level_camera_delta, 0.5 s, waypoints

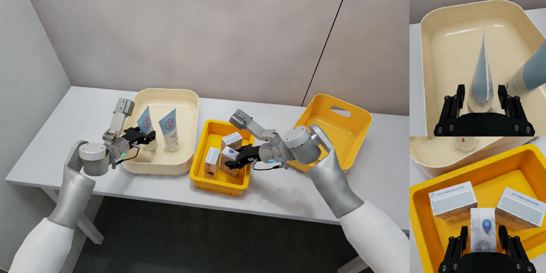R 90 682 486, -55 74 39, 58 0 81, 48. L -200 667 585, 29 50 81, 94 0 -34, 51. Camera 762, 0 76 64, 100 0 0

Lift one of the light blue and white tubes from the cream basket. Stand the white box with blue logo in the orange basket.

R499501500500500500476 L501500502500500500475
